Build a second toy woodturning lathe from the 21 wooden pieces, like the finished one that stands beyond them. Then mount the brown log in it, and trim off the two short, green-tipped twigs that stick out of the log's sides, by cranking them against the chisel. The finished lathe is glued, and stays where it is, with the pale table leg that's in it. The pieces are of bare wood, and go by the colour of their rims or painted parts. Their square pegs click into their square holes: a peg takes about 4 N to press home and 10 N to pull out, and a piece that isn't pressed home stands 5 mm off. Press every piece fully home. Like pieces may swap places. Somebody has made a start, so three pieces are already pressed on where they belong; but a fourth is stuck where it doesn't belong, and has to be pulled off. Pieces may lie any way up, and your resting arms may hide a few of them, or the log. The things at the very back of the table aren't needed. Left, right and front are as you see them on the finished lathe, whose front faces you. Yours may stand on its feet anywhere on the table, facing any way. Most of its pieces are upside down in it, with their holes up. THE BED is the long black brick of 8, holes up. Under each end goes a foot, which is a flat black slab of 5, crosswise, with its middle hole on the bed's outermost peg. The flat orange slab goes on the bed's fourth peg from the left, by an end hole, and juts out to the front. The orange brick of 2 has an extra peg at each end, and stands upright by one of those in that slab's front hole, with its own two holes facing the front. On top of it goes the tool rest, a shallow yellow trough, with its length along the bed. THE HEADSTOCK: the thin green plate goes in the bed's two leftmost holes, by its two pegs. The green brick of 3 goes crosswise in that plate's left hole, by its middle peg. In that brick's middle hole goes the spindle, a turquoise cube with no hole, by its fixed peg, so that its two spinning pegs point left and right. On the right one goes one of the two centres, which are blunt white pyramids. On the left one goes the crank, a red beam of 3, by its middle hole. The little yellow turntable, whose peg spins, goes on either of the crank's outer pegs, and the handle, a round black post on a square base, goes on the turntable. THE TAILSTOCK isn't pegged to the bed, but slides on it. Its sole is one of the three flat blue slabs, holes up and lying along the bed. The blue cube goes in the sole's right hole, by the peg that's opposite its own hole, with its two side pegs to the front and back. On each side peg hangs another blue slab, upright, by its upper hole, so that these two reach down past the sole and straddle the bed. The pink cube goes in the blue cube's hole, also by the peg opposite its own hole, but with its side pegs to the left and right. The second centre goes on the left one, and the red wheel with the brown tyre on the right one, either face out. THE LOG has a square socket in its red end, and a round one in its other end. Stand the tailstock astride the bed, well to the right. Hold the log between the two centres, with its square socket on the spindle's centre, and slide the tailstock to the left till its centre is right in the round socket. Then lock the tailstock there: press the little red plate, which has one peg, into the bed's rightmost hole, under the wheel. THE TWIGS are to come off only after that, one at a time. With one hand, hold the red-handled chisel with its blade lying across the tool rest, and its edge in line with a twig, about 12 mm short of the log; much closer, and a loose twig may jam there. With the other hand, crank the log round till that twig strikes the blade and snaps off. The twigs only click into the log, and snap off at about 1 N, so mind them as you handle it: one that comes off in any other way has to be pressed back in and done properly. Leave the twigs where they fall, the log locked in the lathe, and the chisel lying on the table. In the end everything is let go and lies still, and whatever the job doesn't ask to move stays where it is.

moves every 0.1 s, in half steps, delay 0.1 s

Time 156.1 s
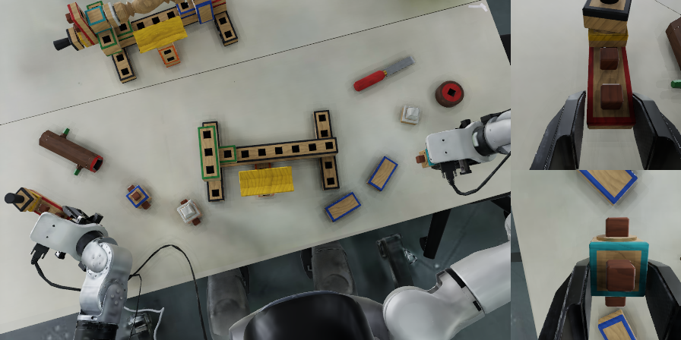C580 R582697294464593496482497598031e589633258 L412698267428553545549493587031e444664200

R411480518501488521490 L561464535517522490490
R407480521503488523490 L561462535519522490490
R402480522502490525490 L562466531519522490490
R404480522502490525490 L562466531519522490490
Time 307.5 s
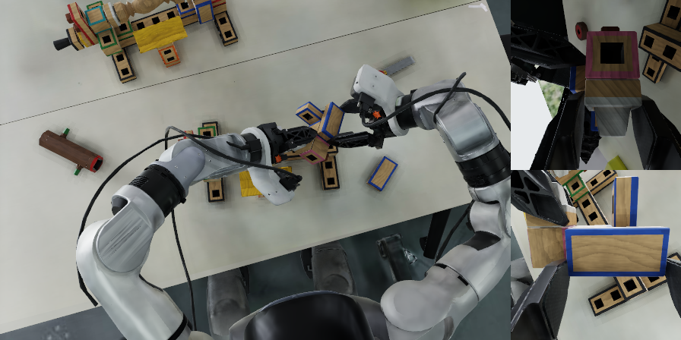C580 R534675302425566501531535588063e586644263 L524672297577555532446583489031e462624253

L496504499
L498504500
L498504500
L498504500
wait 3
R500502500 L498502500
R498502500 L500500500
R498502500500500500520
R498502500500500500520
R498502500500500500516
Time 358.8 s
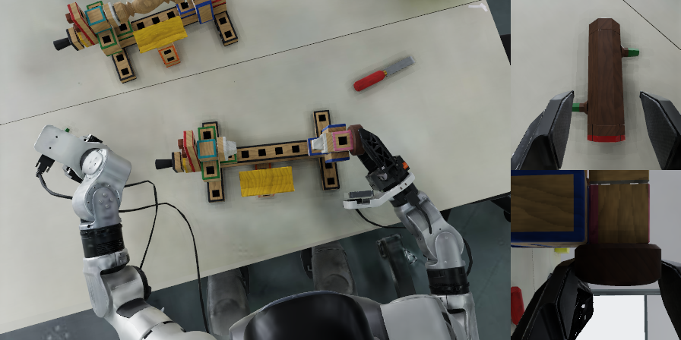C580 R544676301440488579502401486051e582680220 L415698295437572530543500590050e450667236

L496506501503498503500
hold
L501498502
L503494503
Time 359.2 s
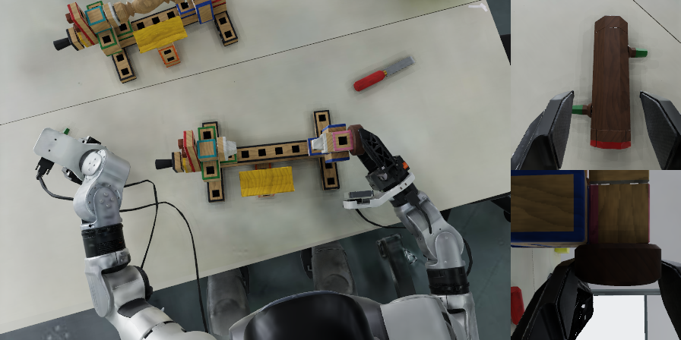C580 R544676301440488579502401486051e582680220 L414700295437572529541500591050e450668236

L505494505503504503500
L504492507503504503500
L504492507503504503500
L503494505
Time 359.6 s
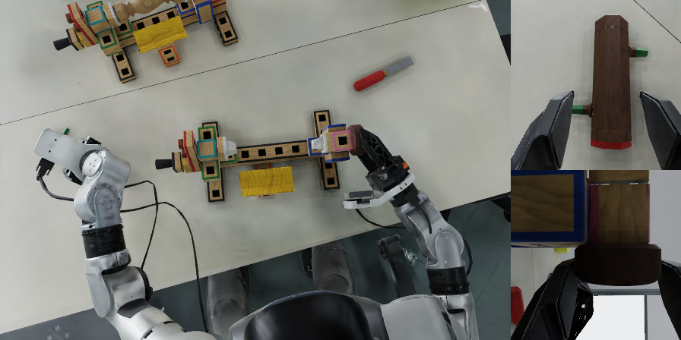C580 R544676301440488579502401486051e582680220 L414700295437572529541499591050e450668236

L503496503
hold
hold
hold
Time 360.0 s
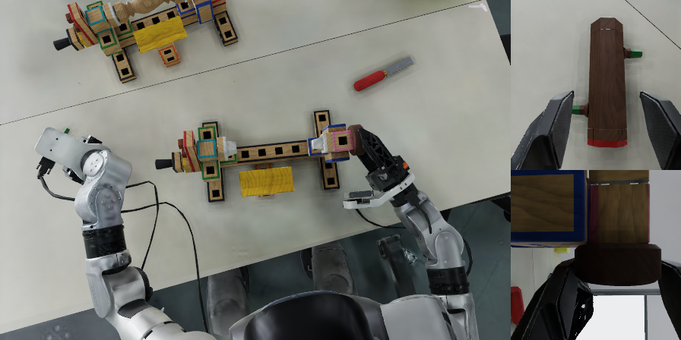C580 R544676301440488579502401486051e582680220 L415699296436571531543499590050e450668235

hold
R500504500
R500508500
R500512500
R500514500
R500510500
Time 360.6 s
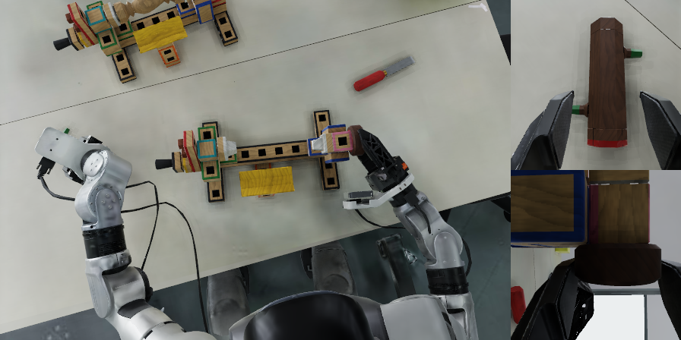C580 R544677301440488579502401486051e582680220 L415699295436571531543499590050e450668235

R500508500
R499506504
R499504506
R499502506
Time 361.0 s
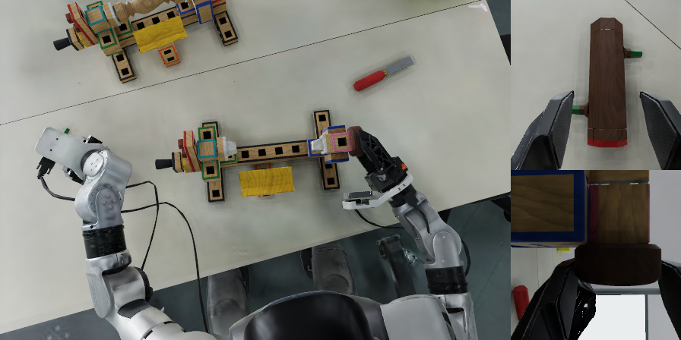C580 R544678302440488579502401486051e582680220 L415699295436571531543499590050e450668235

R499500506
R498500508498500500490
R498500508494500501490
R498502510488500499490
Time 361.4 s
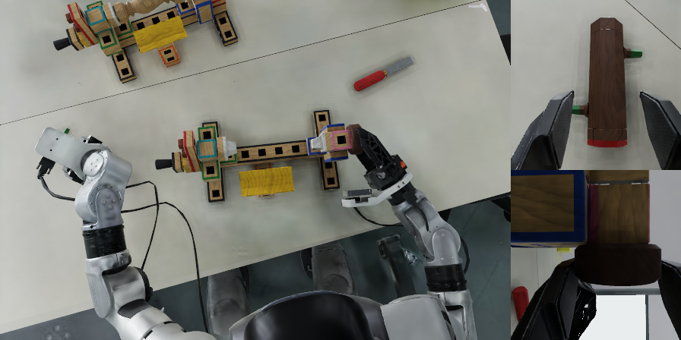C580 R544679302440489579501401487051e582680221 L415699295436571531543499590050e450668235

R497500512485500501490
R496498509487498501490
R498500510487498501490
R498500508489498502490
